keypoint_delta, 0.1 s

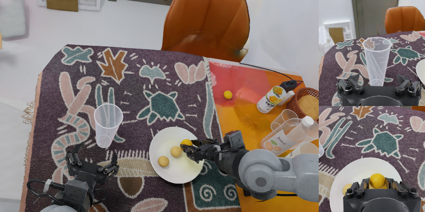R 287 786 370, -29 80 53, 88 0 48, 38. L 12 732 305, 18 49 85, 98 0 -21, 89. Camera 868, 21 83 52, 97 -24 0

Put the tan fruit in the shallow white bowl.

R517519460508504497497504491 L500500500505500499496500501
